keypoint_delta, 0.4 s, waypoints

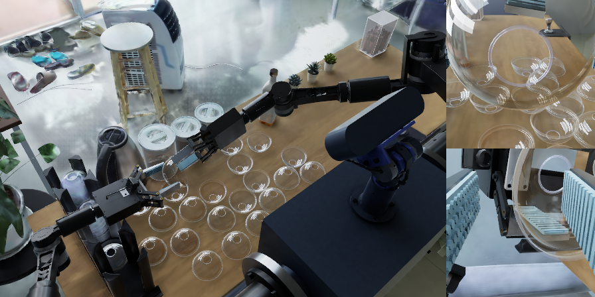R -117 803 672, -81 32 -49, 18 93 32, 45. L -146 845 660, 81 6 58, 58 1 -81, 74. Camera 1114, 0 74 67, 100 0 0

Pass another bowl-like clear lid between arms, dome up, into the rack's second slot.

R517494515493465486507538513 L482496491502500497497500504
